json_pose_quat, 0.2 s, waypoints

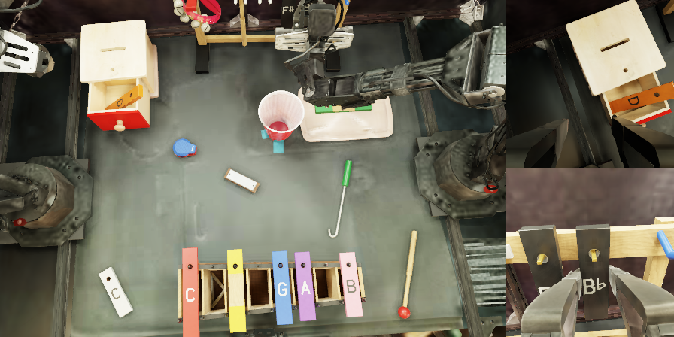R 338 -139 198, 100 -6 0, -6 -100 1, 28. L 216 390 236, 41 -15 -90, -34 -94 0, 42. Camera -201 6 854, 28 0 -96, -6 -100 -1
{"right": {"position": [0.338, -0.139, 0.198], "rotation": [0.025, 0.707, -0.018, 0.707], "gripper": 0.028}, "left": {"position": [0.216, 0.390, 0.236], "rotation": [0.040, 0.961, -0.168, 0.218], "gripper": 0.042}}

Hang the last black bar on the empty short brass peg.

{"right": {"position": [0.338, -0.139, 0.197], "rotation": [0.024, 0.709, -0.018, 0.705], "gripper": 0.039}, "left": {"rotation": [0.040, 0.961, -0.167, 0.219], "gripper": 0.043}}
